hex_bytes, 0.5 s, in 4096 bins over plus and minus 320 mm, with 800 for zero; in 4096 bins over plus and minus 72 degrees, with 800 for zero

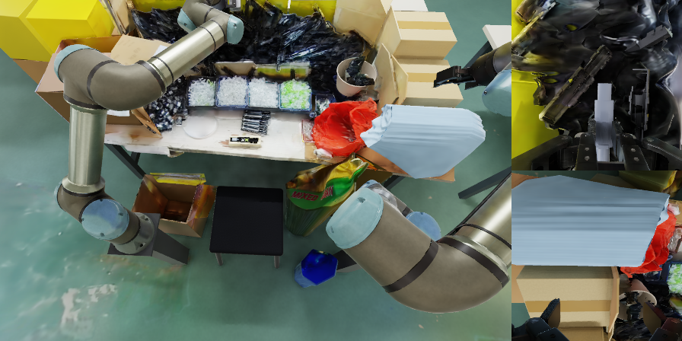R 554 548 542, 0 88 48, -100 -3 4, 88. L -124 706 1040, 14 87 48, 3 48 -88, 20. Camera 972, -1 90 44, 100 1 0

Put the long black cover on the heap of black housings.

8008008008008008000007FB82B8317FB7FD7FCFFF
